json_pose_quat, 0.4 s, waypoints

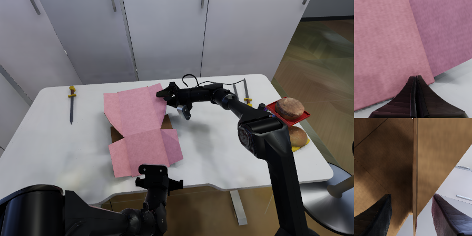R 534 14 99, 26 92 -29, -8 32 94, 41. L 264 20 19, 86 -12 -50, -14 -99 0, 0. Camera -15 -10 607, 65 -5 -76, -7 -100 0
{"right": {"position": [0.534, 0.014, 0.099], "rotation": [0.131, 0.044, 0.801, 0.583], "gripper": 0.041}, "left": {"position": [0.264, 0.020, 0.019], "rotation": [0.036, 0.865, -0.059, 0.497], "gripper": 0.000}}

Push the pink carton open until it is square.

{"right": {"position": [0.535, 0.015, 0.102], "rotation": [0.133, 0.046, 0.800, 0.583], "gripper": 0.040}, "left": {"position": [0.266, 0.018, 0.017], "rotation": [0.036, 0.864, -0.056, 0.498]}}
